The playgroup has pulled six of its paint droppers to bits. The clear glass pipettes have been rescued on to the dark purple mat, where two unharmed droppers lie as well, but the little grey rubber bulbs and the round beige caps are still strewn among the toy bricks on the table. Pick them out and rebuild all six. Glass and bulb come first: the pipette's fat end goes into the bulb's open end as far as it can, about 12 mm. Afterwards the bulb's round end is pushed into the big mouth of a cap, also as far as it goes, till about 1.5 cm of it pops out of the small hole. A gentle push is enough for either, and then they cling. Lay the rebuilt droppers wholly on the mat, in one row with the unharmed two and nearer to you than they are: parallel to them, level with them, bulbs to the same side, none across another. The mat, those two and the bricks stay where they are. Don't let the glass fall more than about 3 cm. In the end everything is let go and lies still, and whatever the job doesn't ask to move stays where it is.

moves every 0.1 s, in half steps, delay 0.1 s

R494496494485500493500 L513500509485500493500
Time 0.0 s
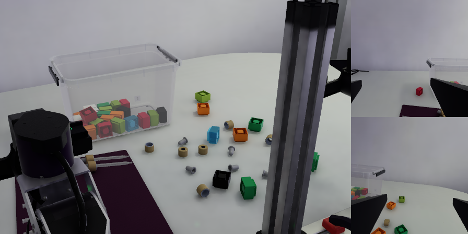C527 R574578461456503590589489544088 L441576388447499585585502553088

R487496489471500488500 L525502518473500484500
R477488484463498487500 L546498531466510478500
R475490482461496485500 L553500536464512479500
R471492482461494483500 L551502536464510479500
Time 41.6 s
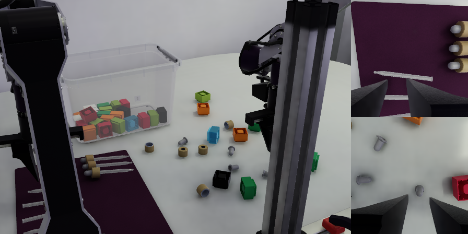C527 R555621446500600500589500546028 L437621419499600500598500520024

L500502500500608498500
L500502500500606498500
L502502500500606498500
L502502500500606498500
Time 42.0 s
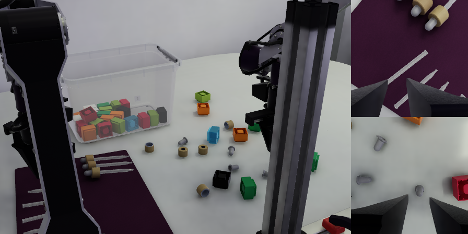C527 R555621446500600500589500546028 L436621419500600500581500442024

L502502500500606498500
L500502500500606498500
L500502500500560500500
L500500498500512500500
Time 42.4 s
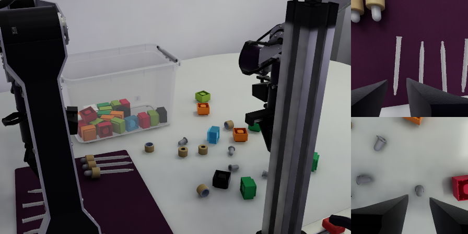C527 R555621446500600500589500546028 L436621418500600499520499402024

L500500500
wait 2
R500516502 L500518502
R498530502 L500534504
R504540498 L502542500
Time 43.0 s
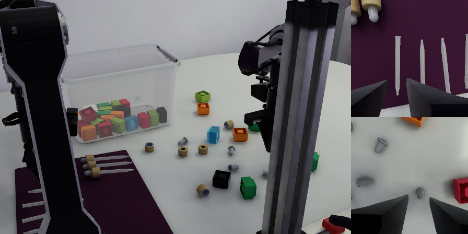C527 R555622447499600501589501546028 L436622419499600500517500402024

R506540496 L502540496
R506526496 L502526496
R506514498 L502518498
R504508498 L502514498
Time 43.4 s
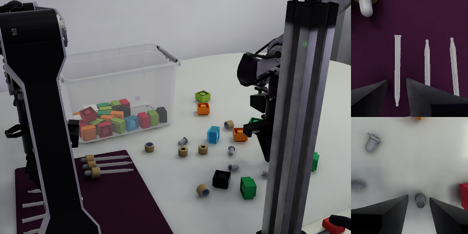C527 R555628447499600501589500546028 L436628419499600499517499402024

R502506498498500500473 L502510500500500498477
R502504498498500500473 L502508498500500498477
R502502500500500500487 L500508500500500498489
R502500500500500500491 L500508504
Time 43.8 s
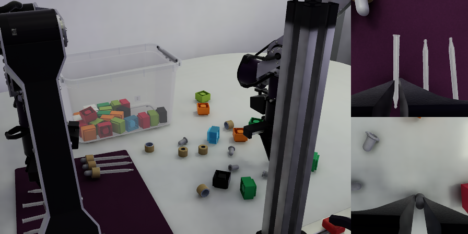C527 R555628447500600500588500547010 L436628418500600498517499402005

R502500500500500500491 L500508504
R502500500500500500491 L500508504
R502494500 L500508504
R502486500 L500508504
R502482500 L500508504
R500480500 L502508504
R496478502 L500508504
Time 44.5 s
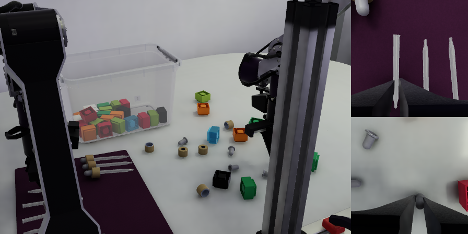C527 R556627446500600500589500547010 L436628418500600499517499402005

R496478502 L500508504
R496482502 L500508504
R496490502 L500508504
R496494502 L500508504
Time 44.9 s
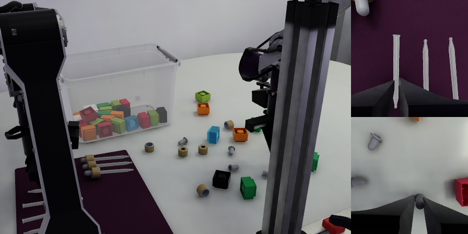C527 R556624447500600500589500547010 L436628418500600499517499402005

R498496500 L500508504
R498494500 L500508504
R498496500 L500508504
R498496500 L502508504
L500508504
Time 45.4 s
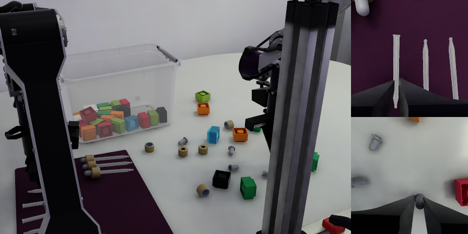C527 R556624447500600500589500547010 L436628418500600499517499402005

L500508504
L500508504
L500508504
R498478500496500504491 L500502504
R496458498495500508491 L500494504
R474450496495502514491 L500486504
R455452489495502518491 L502480502
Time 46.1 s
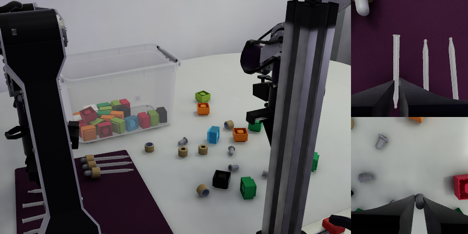C527 R555619446497600497588504547010 L436628418500600499517499402005

R441462482495500520491 L502476500502500498496
R432470477493498519491 L502474502504500498496
R430478473493498519491 L502474498506496494496
R428484471493498519491 L504474496507494489496
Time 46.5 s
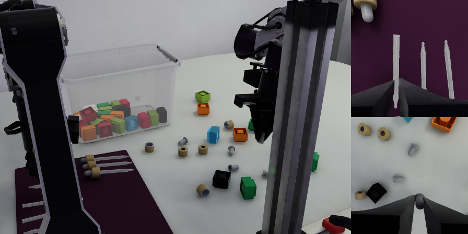C527 R544612442484598493588518545010 L437625419502600500518499402005

R428490469491498519491 L501476492505492488496
R426490471491496519491 L501480488505492488496
R428492471493498519491 L505484486505494488496
R426492471493498519491 L505484486505494488496
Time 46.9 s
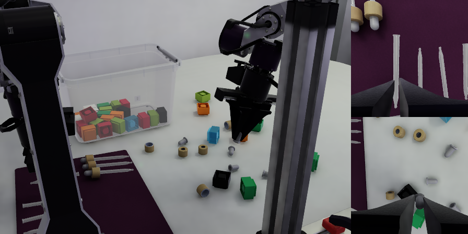C527 R531609437471595487585531543010 L438622418510599505522502402005

R428492469491496517491 L509486481503492488496
R426492469491498517491 L509488481503492488496
R426494471493498519491 L509488481505494488496
R428494469493496519491 L509490481505494488496
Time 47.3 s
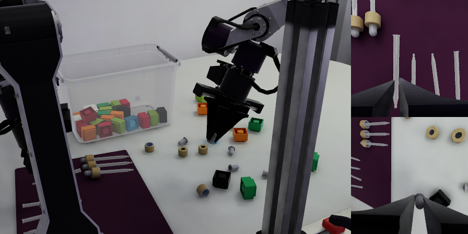C527 R517606432460590482580544541010 L440620416518598508526504403005

R430494469491498517491 L508492479503492488496
R428492469491498519491 L508492479503492488496
R428494469491498519491 L511494481503494488496
R427494467491498517491 L509494481503494488496
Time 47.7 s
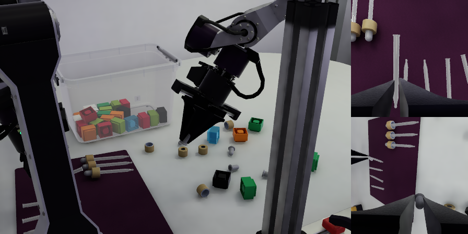C527 R503604427449583477573556538010 L443619413526596512530504405005

R427494467491498517491 L511494481503494486496
R427494467491498519491 L510494479503494486496
R429496467493498519491 L510496479503494488496
R429498467493498517491 L510496479503492488496
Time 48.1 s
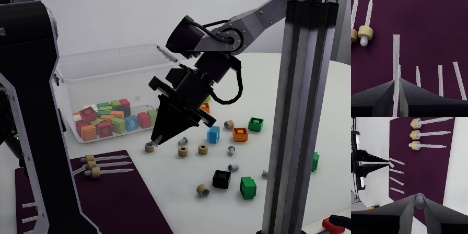C527 R489601421439574472566567534010 L445618410534593516534503406005

R427498467491496517491 L509496481503494486496
R427498467491496519491 L509496481503494486496
R434508469491498517491 L509498481503494488496
R446514472493498513491 L509498481501494490496
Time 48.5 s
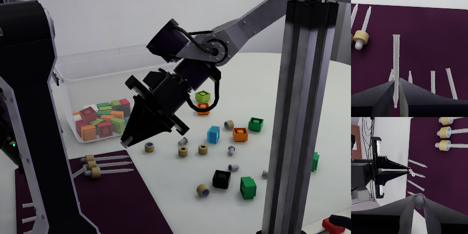C527 R476599416430564468556577531010 L447618407542589520538503408005

R458518477495498508491 L507498485501496492496
R466520480 L505496488501496492496
R475522484 L507496487501496490496
R481522487 L507496487501496492496
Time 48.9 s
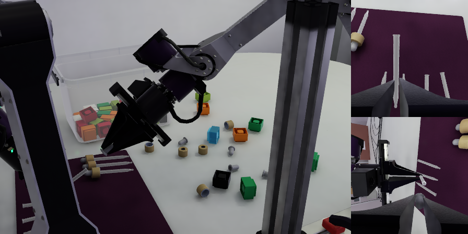C527 R468601412427559466552581529010 L449618405547586522540501409005

R485516491 L503498490502498494496
R487514493 L503498492502498494496
R487512493 L503498492500496494496
R485512493 L505498490500498494496
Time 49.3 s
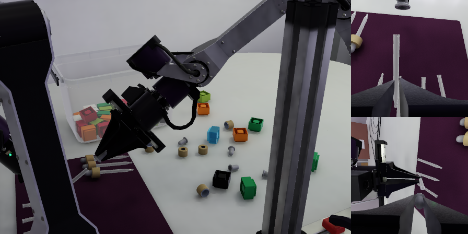C527 R466604411427559465552581529010 L449618404550584524542501409005

R485512493 L507498489499498492496
R487510493 L505498490500498494496
R494508496 L501498492
R496506498 L502498496
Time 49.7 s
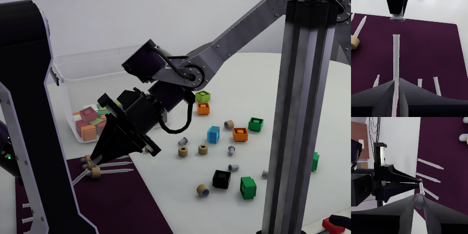C527 R464605410427559465552581529010 L450618403552582524543500410005

R498504498 L502496498
L502496498
L502498496
hold
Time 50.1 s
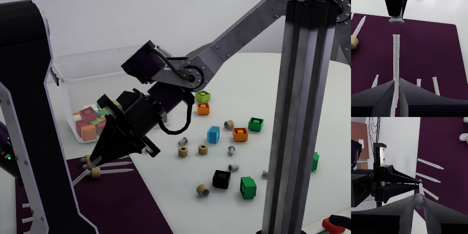C527 R464605410427559465551581529010 L450618403552582524543499410005

hold
hold
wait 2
R500504500
R500510498
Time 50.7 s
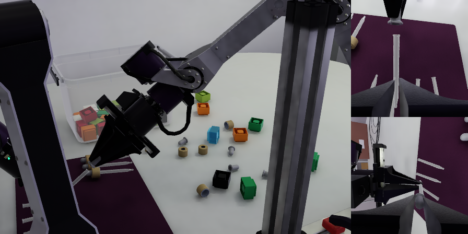C527 R463606409427559465551581529010 L450618402553582524543499410005

R496512496
R494514494
R492510495
R488506495
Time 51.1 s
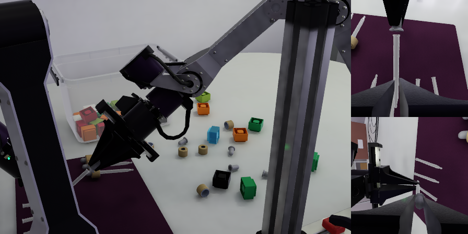C527 R463608409427559465552581529010 L450618402553582524543499410005

R486506495
R488506495
R487508493
R485510493 L504498504
